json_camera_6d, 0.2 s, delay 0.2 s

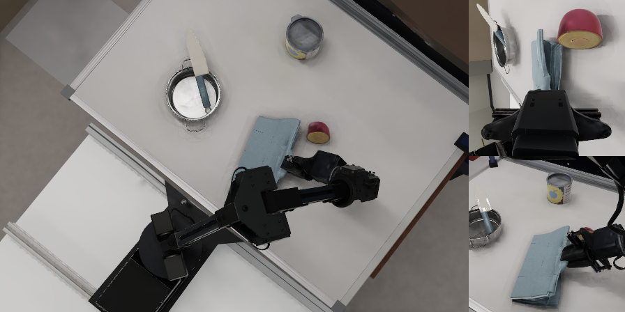R 96 17 1359, -74 -21 64, 55 37 75, 9. Camera 1387, 0 -16 -99
{"arm": {"position": [0.096, 0.017, 1.359], "rotation": [0.398, -0.903, 0.161, 0.547, 0.375, 0.749], "gripper": 0.009}}

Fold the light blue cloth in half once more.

{"arm": {"position": [0.100, 0.020, 1.361], "rotation": [0.401, -0.902, 0.158, 0.561, 0.378, 0.736], "gripper": 0.000}}
